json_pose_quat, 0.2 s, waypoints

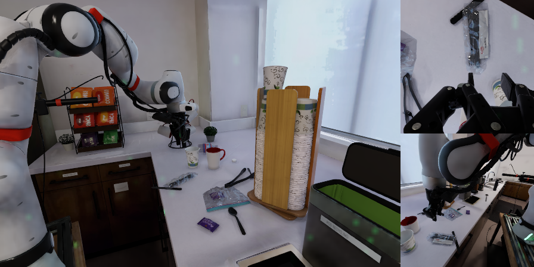R 589 245 200, 7 4 -100, -10 99 4, 44. Camera 143 -574 512, 54 79 -27, 82 -58 -4
{"arm": {"position": [0.589, 0.245, 0.200], "rotation": [0.037, -0.051, 0.998, 0.021], "gripper": 0.044}}

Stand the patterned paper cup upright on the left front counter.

{"arm": {"position": [0.664, 0.284, 0.180], "rotation": [0.078, -0.047, 0.995, 0.044]}}
